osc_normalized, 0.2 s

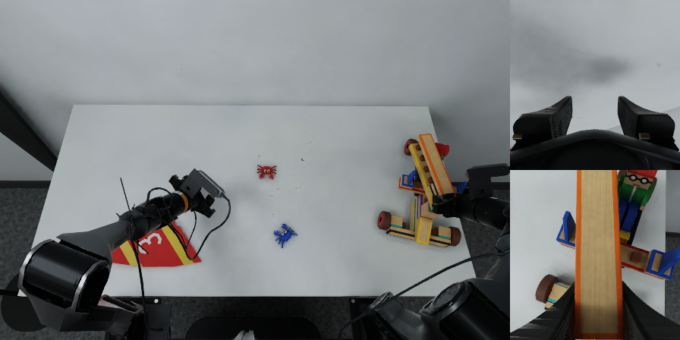R 262 -450 162, 51 7 -86, 12 -99 -1, 31. L 325 145 54, 56 -34 -75, 64 75 14, 52. Camera -4 14 884, 42 -1 -91, 1 -100 1

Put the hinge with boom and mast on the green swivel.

[-0.005, 0.003, -0.011, -0.004, 0.006, 0.008, 0.66, 0.000, 0.000, 0.000, 0.000, 0.000, 0.000, -0.05]
